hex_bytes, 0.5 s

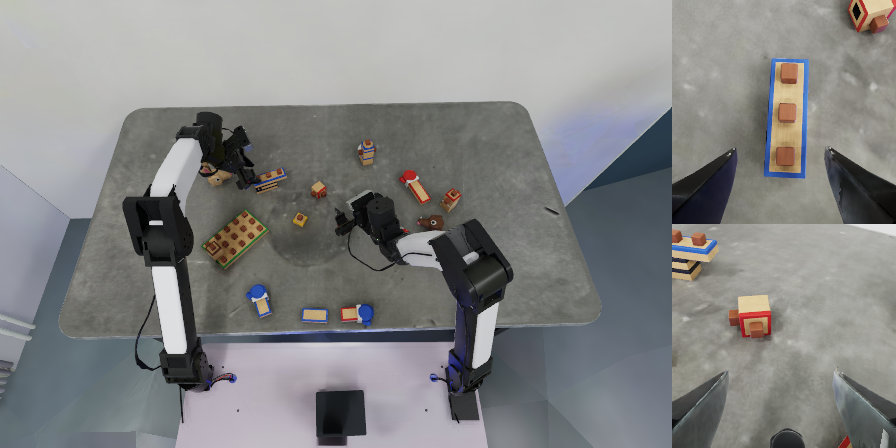R 34 861 529, -50 45 74, 83 -1 56, 66. L -227 837 618, 46 85 26, 45 3 -89, 56. Camera 918, 0 88 48, 100 0 0

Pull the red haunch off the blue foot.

87E7609C28EC7BA7A34238157DC85A77779D8615FE
